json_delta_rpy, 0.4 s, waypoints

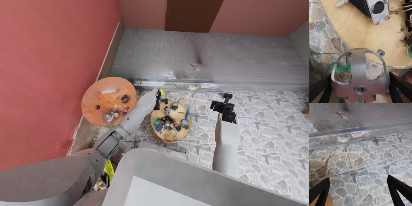R 590 -297 222, 77 -11 -63, -1 -99 15, 89. L 481 181 84, 0 0 -100, -95 -30 0, 81. Base. Head 18 66. Camera 140 78 940, 39 12 -91, 30 -95 0

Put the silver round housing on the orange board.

{"right": {"position": {"x": 0.0, "y": -0.1, "z": -0.3}, "rotation": {"roll": -0.1, "pitch": 0.0, "yaw": 0.0}}, "left": {"position": {"x": 0.2, "y": 1.7, "z": 0.8}, "rotation": {"roll": 0.1, "pitch": 0.0, "yaw": 0.4}, "grip": 0.44}, "base": {"forward": -0.2, "left": -0.1, "turn_left": 0.0}, "head": {"pan": 0.0, "tilt": 0.1}}
